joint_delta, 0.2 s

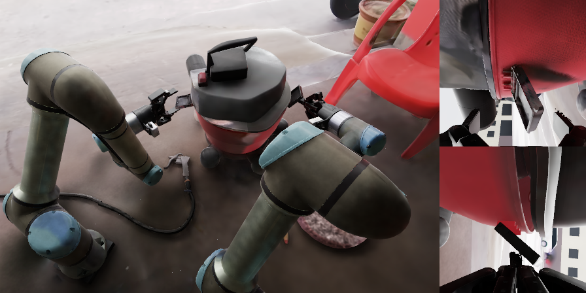R joints 65 -63 110 -180 -26 46, 712 -224 254, 65 69 -31, 22 23 95, 0. L joints 74 -52 133 -262 -103 -90, 577 217 227, 88 -48 0, 0 0 -100, 87. Camera -73 -208 975, 55 21 -81, 36 -93 0

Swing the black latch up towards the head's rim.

L495481500515505500501
